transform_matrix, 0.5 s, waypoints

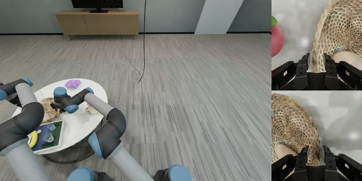R 494 609 49, 7 46 -88, -14 -87 -47, 30. L 516 853 50, -5 -34 -94, -14 -93 34, 30. Camera -90 -20 881, 70 -2 -72, -3 -100 0
right matrix: 0.988 -0.137 0.073 0.494 -0.155 -0.874 0.460 0.609 0.001 -0.466 -0.885 0.049; gripper: 0.030
left matrix: 0.989 -0.139 -0.054 0.516 -0.149 -0.929 -0.339 0.853 -0.003 0.343 -0.939 0.050; gripper: 0.030

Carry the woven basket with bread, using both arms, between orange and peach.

right matrix: 0.988 -0.137 0.072 0.493 -0.155 -0.875 0.459 0.608 0.000 -0.465 -0.885 0.050; gripper: 0.007
left matrix: 0.989 -0.139 -0.053 0.517 -0.149 -0.929 -0.338 0.853 -0.003 0.342 -0.940 0.050; gripper: 0.008
